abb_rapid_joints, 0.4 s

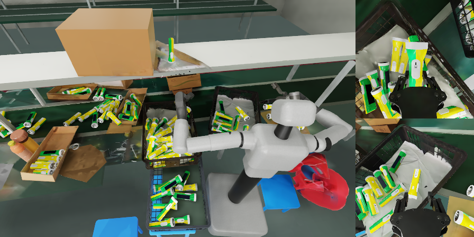R joints 74 57 -71 -99 100 48 -9, 536 -133 219, 52 53 -67, 56 -80 -21, 50. L joints -116 101 106 -99 -21 55 -69, 371 513 199, 38 -8 -92, -50 -85 -13, 34. Camera -573 515 1195, 67 3 -74, 5 -100 1
T_ROB_R: MoveAbsJ [74.0,57.3,-71.2,-99.3,99.7,48.0,-8.9], vmax, fine, tool0;
T_ROB_R: g_MoveTo 49.7;
T_ROB_L: MoveAbsJ [-116.2,100.9,106.2,-99.2,-20.6,55.2,-68.6], vmax, fine, tool0;
T_ROB_L: g_MoveTo 33.5;

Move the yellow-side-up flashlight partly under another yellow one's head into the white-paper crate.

T_ROB_R: g_MoveTo 50.6;
T_ROB_L: MoveAbsJ [-113.6,96.3,102.6,-102.7,-25.7,55.6,-66.5], vmax, fine, tool0;
T_ROB_L: g_MoveTo 0.0;
